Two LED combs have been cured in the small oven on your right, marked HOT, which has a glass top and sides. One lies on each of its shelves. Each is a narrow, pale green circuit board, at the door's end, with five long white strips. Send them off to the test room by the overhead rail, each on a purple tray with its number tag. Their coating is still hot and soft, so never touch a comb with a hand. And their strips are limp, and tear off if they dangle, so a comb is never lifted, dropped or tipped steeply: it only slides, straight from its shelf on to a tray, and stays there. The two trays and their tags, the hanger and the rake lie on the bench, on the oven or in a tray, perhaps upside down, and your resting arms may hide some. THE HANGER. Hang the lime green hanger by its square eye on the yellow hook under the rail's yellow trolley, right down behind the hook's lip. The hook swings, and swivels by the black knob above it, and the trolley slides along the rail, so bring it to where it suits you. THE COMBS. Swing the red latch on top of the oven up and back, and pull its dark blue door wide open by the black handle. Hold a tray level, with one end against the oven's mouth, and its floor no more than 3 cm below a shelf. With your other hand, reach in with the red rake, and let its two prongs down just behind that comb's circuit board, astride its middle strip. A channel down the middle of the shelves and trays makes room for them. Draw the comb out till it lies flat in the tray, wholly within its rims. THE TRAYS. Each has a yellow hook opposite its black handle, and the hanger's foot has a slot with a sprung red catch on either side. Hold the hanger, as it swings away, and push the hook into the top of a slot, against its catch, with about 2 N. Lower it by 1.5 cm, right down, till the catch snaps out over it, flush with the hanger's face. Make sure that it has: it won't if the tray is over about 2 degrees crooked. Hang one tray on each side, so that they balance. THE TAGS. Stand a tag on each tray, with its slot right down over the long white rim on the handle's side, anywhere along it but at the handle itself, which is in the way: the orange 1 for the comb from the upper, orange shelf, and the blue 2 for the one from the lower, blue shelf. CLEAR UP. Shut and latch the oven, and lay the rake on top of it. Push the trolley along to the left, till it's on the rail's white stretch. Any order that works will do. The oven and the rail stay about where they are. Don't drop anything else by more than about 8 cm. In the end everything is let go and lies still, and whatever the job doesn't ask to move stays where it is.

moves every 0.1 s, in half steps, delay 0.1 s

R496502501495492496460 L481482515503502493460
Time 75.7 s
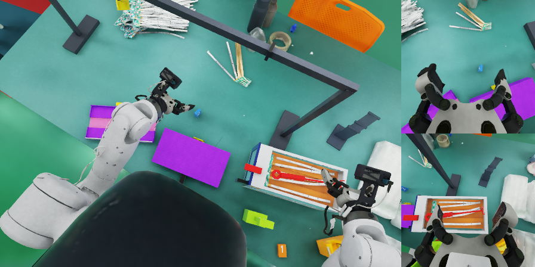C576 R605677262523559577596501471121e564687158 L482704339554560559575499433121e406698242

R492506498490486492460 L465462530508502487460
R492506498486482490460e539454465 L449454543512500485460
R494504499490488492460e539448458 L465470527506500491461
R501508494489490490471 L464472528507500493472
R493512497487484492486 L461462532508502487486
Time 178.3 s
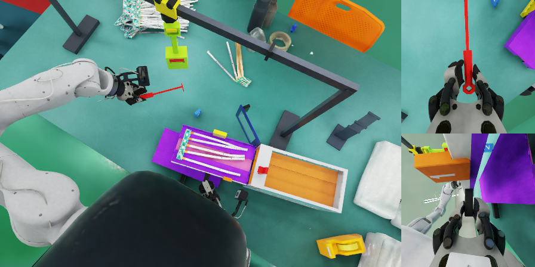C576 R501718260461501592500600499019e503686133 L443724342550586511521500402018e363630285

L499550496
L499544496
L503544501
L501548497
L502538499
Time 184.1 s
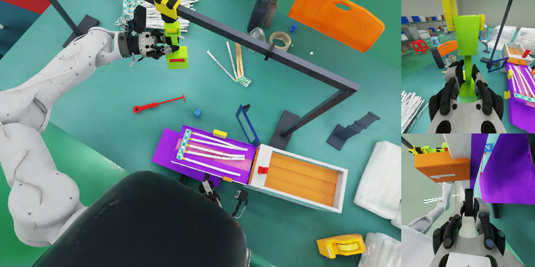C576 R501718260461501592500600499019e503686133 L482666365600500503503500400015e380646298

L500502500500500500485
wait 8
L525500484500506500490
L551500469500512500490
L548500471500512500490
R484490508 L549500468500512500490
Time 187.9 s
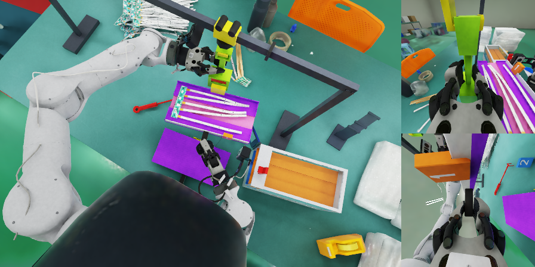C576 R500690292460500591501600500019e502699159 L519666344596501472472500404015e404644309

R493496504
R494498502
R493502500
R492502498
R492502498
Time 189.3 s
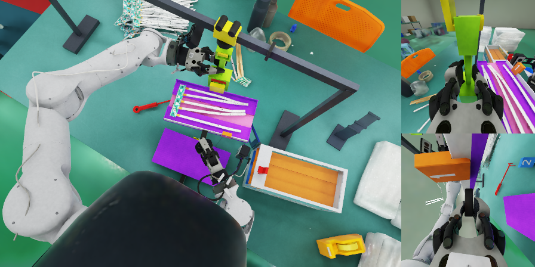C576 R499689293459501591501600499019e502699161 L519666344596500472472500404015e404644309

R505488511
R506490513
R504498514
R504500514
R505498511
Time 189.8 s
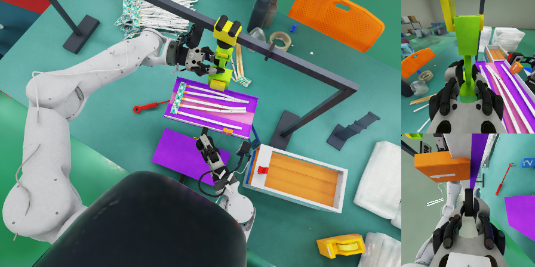C576 R499688295459502591500600498019e503700163 L519666344596500472472500404015e404644309

R507498510
R505500511
R507500510
R506500506
R504498502
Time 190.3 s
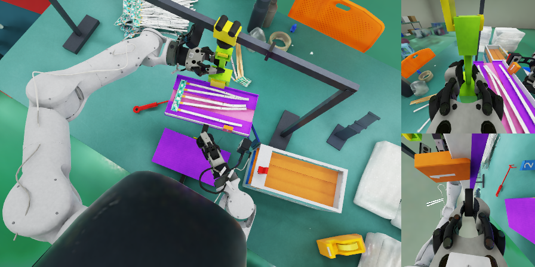C576 R500688297458502591500600498019e503700166 L519666344596500472472500404015e404644309

R504498502
R504500502
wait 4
R503506501
R503512501
R502514499
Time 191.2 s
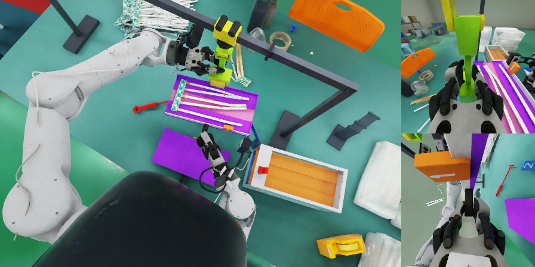C576 R500688298458501591500600499019e503700166 L519666344596500472472500404015e404644309

R502516499496500498490
R501518497
R501518497496500501490
R498516497494500502490
R498512497
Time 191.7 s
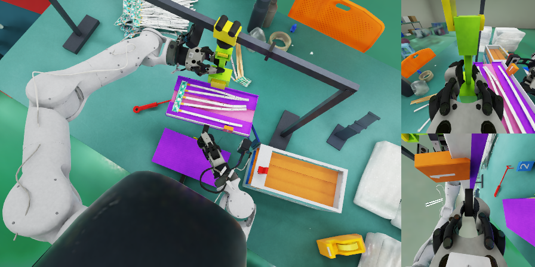C576 R500691297459503591500600496019e504700165 L519666344596500472472500404015e404644309

R497506499
R497506499
R497506499
R497506499
R497506499
R497504499
R499504498
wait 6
R499500498500500500531
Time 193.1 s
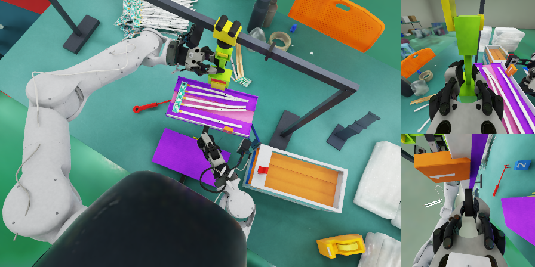C576 R500692297459504591500600495019e503700165 L519666344596500472472500404015e404644309

R499500498500500500531
R500496500502500499526
R501492502502500499507
R501494502
R500494500
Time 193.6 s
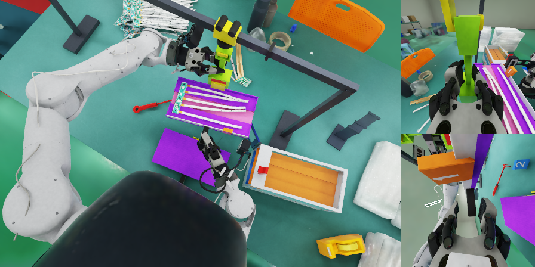C576 R500692297459505591500600495049e504700165 L519666344596500471471500404015e404644309

hold
R515498486
R526500474
R530502473
R518502484
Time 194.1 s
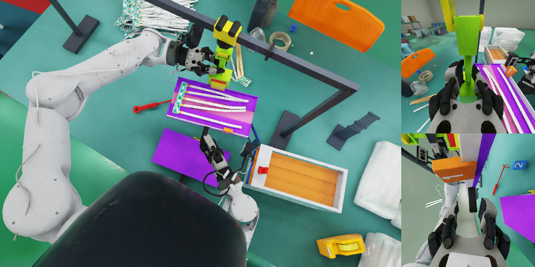C576 R504692293458504591500600495049e504700163 L519666344596500472472500404015e404644309

R515502486
R513500484
R516502485
R513502487
R512502490
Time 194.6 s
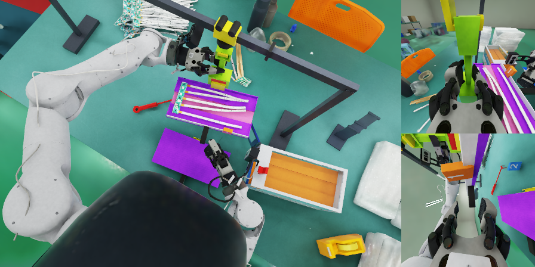C576 R507692290459505591500600495049e506700160 L519666344596500472472500404015e404644309

R511500491
R511500491
R510500489
R507500493
R505500497
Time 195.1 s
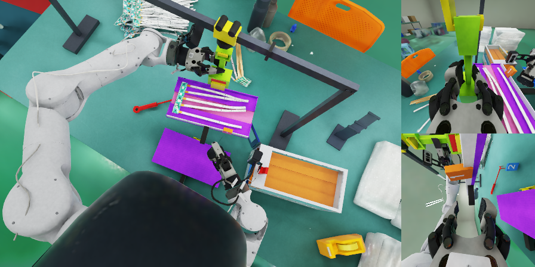C576 R509692288459504591500600495049e506699158 L519666344596500472472500404015e403644309

hold
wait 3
L488500508500488500490
L476500518503474501490
L463500520501468502490
L460500519501466502490
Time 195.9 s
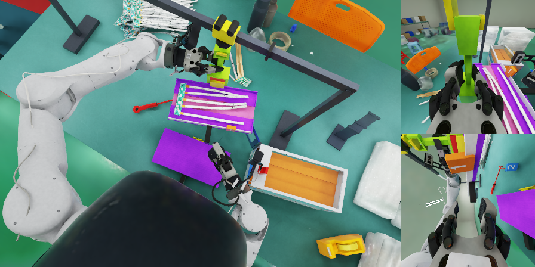C576 R509692288459504591500600495049e506699158 L516666347599501487487501401015e396642307

L462500518500466500490
L463500517500468500490
L465500516501468502490
L463500517501468502490
L463500517501468502490
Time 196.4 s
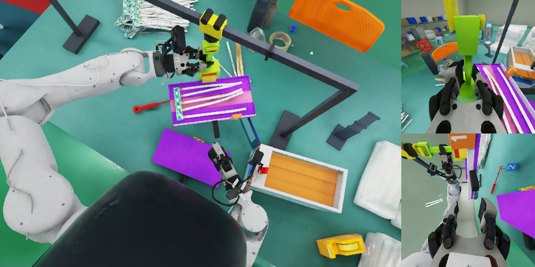C576 R509692288459504591500600495049e506699158 L508666352598502518518503402015e382640302

L465500516501468502490
L465500516500468500490
L465500516500468500490
L465500516500468500490
L465500516501468502490
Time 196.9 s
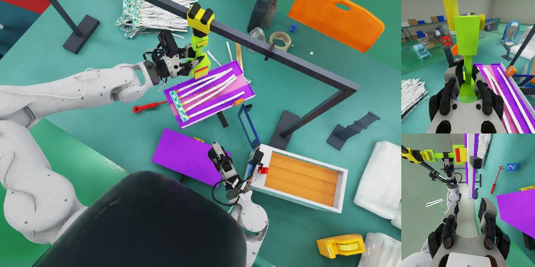C576 R509692288459504591500600495049e506699158 L499666358589502546546505411015e376638297

L465500516501466502490
L465500516500466500490
L467500515500468500490
L466500517501468502490
L466500517501468502490
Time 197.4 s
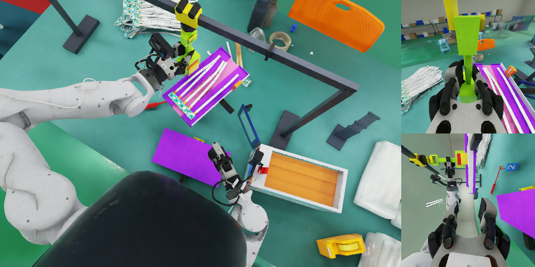C576 R509692288459504591500600495049e506699158 L490666363570502571571508430015e374639296

L468500516502468499490e507522500
L463500520502468499490e508526502
L461502521500468500490
L457502521500466500490
L455500522500466500490
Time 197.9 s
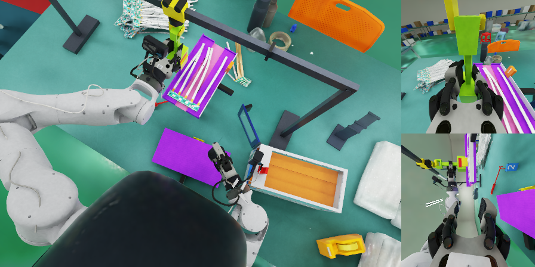C576 R509692288459504591500600495049e506699158 L480666368545500589589509455015e377647295

L448502527500468500490
L435502533500460500490e523682411
L409504540498452497490e532664410
L379504555498446497490e535630418
L401504543498460497490e527580442
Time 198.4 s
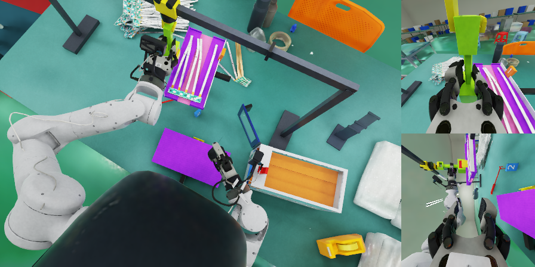C576 R509692288459504591500600495049e506699158 L469665374521500598597512479015e381668286

L430504531496470498490
L441502527497472499490
L453500523499480498490
L453502523499480498490
L440500529500474500490e535532484
